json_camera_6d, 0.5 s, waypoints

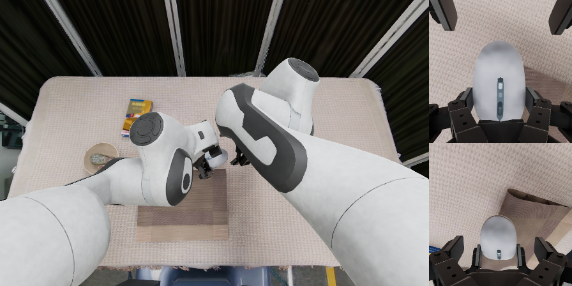R 41 16 705, -38 46 80, 33 87 -35, 85. L -27 53 735, 29 24 92, 37 86 -34, 59. Camera 842, 2 -38 -93
{"right": {"position": [0.041, 0.016, 0.705], "rotation": [0.863, -0.136, 0.486, 0.335, 0.875, -0.350], "gripper": 0.085}, "left": {"position": [-0.027, 0.053, 0.735], "rotation": [0.879, -0.448, -0.163, 0.375, 0.861, -0.344], "gripper": 0.059}}

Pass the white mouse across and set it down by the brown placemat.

{"right": {"position": [0.036, 0.019, 0.710], "rotation": [0.865, -0.134, 0.483, 0.334, 0.873, -0.355], "gripper": 0.085}, "left": {"position": [-0.025, 0.053, 0.733], "rotation": [0.892, -0.417, -0.174, 0.340, 0.873, -0.350], "gripper": 0.020}}
